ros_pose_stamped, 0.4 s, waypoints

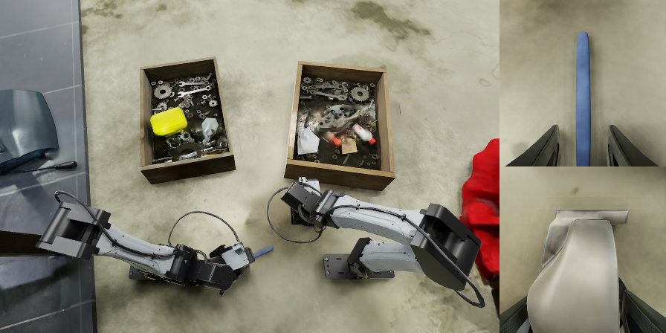R 165 -148 31, 34 -1 -94, 4 -100 3, 63. L 17 54 19, 29 -64 -71, -92 -40 -1, 37. Camera -125 15 916, 46 2 -89, 0 -100 -2
right_pose: {position: {x: 0.1651, y: -0.1484, z: 0.0314}, orientation: {x: 0.985, y: 0.024, z: 0.173, w: 0.009}}
right_gripper: {position: 0.0633}
left_pose: {position: {x: 0.0172, y: 0.0537, z: 0.0188}, orientation: {x: 0.774, y: -0.508, z: 0.319, w: 0.204}}
left_gripper: {position: 0.0366}

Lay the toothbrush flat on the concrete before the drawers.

right_pose: {position: {x: 0.1603, y: -0.1409, z: 0.0325}, orientation: {x: 1.000, y: 0.030, z: 0.009, w: 0.001}}
right_gripper: {position: 0.0640}
left_pose: {position: {x: 0.0171, y: 0.0534, z: 0.0190}, orientation: {x: 0.774, y: -0.508, z: 0.319, w: 0.204}}
left_gripper: {position: 0.0359}
